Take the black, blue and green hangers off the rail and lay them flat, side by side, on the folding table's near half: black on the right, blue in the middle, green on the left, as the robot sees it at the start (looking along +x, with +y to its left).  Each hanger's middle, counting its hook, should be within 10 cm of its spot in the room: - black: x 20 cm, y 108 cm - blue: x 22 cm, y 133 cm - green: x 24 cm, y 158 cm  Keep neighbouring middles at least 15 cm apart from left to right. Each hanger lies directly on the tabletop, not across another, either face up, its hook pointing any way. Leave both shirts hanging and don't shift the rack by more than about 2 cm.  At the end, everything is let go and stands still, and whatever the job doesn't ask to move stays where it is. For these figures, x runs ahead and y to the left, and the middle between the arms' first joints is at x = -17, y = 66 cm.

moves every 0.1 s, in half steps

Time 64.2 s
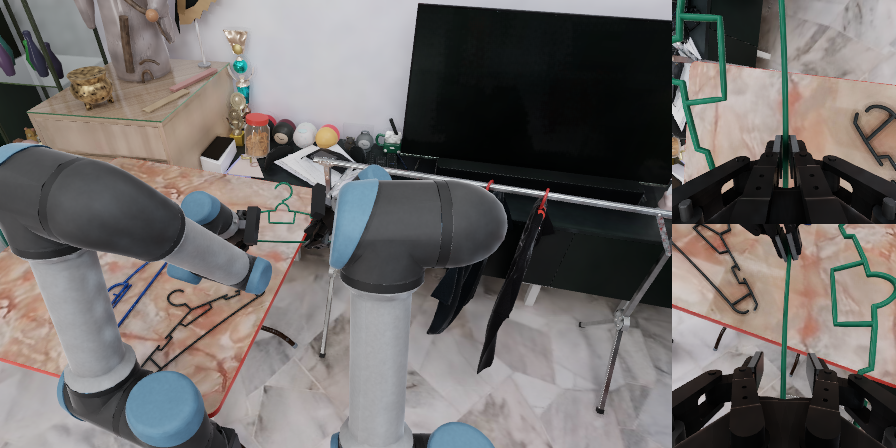C540 R480707476443579520501476597040 L442711479520582554494556417006

R512486495
R510488496
R509490495
R507492496
R507492496
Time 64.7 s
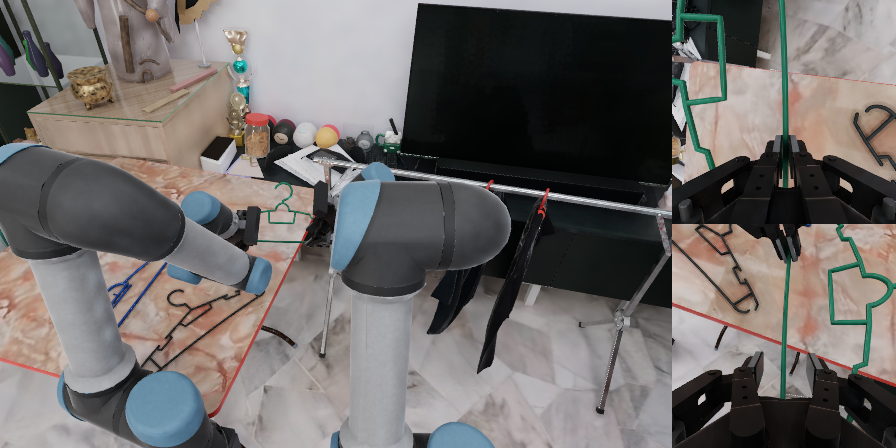C540 R482705476443579520501476597040 L442711479520582554494556417006

R507492496
R506494497
R506494497
R504494496
R504494496
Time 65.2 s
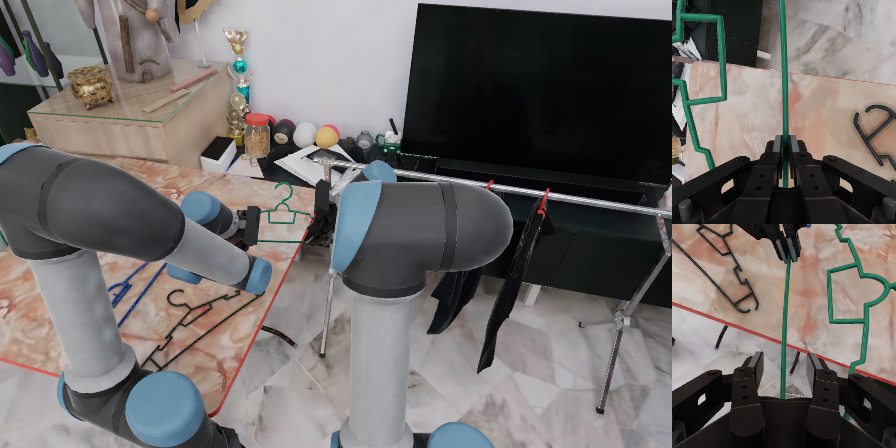C540 R482704476443579520501476597040 L442711479520582554494556417006

R504494496
R506494497
R506494497
R506494497
R506494497
